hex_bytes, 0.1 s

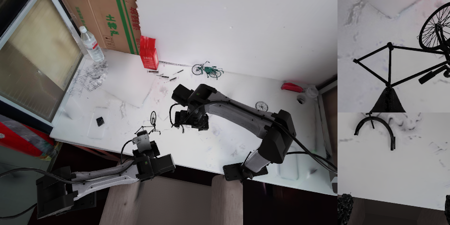R 90 735 235, -8 99 -14, 99 7 -8, 94. L -107 766 187, -18 57 80, 96 -9 28, 2. Camera 854, 0 92 39, 100 0 0

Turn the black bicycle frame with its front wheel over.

8008008008008008000138368007EE7D07297CFFFF
